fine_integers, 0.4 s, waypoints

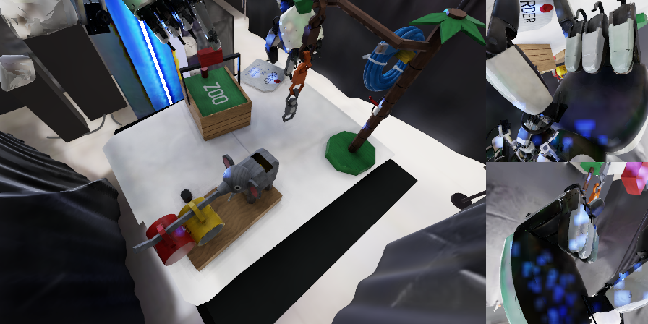R 318 3 203, 7 71 -70, -96 23 14, 56, tips 12 111 79, 15 29 84, 15 73 13, 34 72 4, 50 73 -9. L 299 232 23, -19 -52 -83, 98 -13 -15, 44, tips 34 -110 69, 34 -39 71, 19 -73 9, 32 -72 -5, 47 -70 -19. Camera 668 -182 402, -41 33 -85, 60 80 2
31795,281,20340,-14938,20064,7784,5613,1186,11122,7923,1477,2908,8432,1490,7319,1255,3416,7180,368,5024,7327,-889,29854,23195,2342,20430,18748,-7508,4368,3444,-11002,6869,3444,-3942,7128,1874,-7255,928,3161,-7160,-467,4665,-7028,-1864

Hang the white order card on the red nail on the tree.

31821,281,20353,-14861,20079,7927,5298,1178,11157,7926,1474,2882,8435,1489,7318,1255,3416,7180,368,5020,7325,-898,30063,22876,3280,20424,18749,-7731,4791,3456,-10929,6858,3447,-4023,7108,1874,-7255,927,3161,-7160,-467,4665,-7028,-1865
